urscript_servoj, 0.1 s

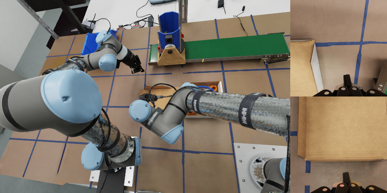R joints 149 -74 113 -137 -100 56, 223 149 87, 20 0 -98, 4 -100 1, 0. L joints -79 -100 -116 -57 69 281, 512 237 117, 1 -37 -93, 100 3 0, 0. Camera -2 2 859, 40 24 -89, 9 -97 -22
servoj([2.5932, -1.2870, 1.9646, -2.3954, -1.7403, 0.9856]) # right
rq_move(255) # right
servoj([-1.3826, -1.7446, -2.0261, -1.0007, 1.1971, 4.8967]) # left
rq_move(254) # left

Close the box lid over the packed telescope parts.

servoj([2.5962, -1.2464, 1.8831, -2.2772, -1.7510, 0.8039]) # right
servoj([-1.3826, -1.7444, -2.0261, -1.0007, 1.1971, 4.8954]) # left
